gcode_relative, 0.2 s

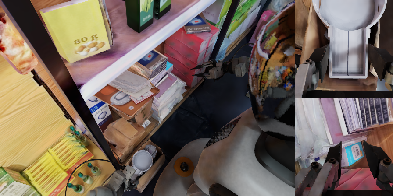R 345 -345 366, 78 34 -53, 61 -24 75, 31. L 273 186 134, 6 -56 -83, -99 -12 0, 53. Camera 107 274 1118, 35 -39 -85, -75 -67 0

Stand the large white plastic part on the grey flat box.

T1 G91 G1 X-0.7 Y26.6 Z-14.1 A3.0 B1.5 C2.1 S31.7
T2 G91 G1 X-0.1 Y0.1 Z22.9 A0.0 B0.0 C0.0 S11.5
